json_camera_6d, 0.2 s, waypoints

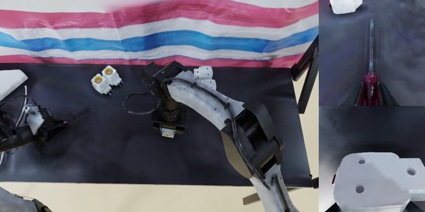R 29 78 877, -4 63 77, 98 16 -9, 42. L -311 59 905, 71 -23 66, 58 72 -37, 16. Camera 877, -2 -40 -92
{"right": {"position": [0.029, 0.078, 0.877], "rotation": [0.183, -0.757, 0.627, 0.982, 0.164, -0.089], "gripper": 0.042}, "left": {"position": [-0.311, 0.059, 0.905], "rotation": [0.395, -0.651, -0.648, 0.581, 0.723, -0.373], "gripper": 0.016}}

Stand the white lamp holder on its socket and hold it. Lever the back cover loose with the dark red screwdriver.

{"right": {"position": [0.021, 0.064, 0.869], "rotation": [0.023, -0.879, 0.477, 0.992, 0.078, 0.096], "gripper": 0.000}, "left": {"position": [-0.310, 0.042, 0.871], "rotation": [0.409, -0.632, -0.658, 0.578, 0.738, -0.349], "gripper": 0.000}}
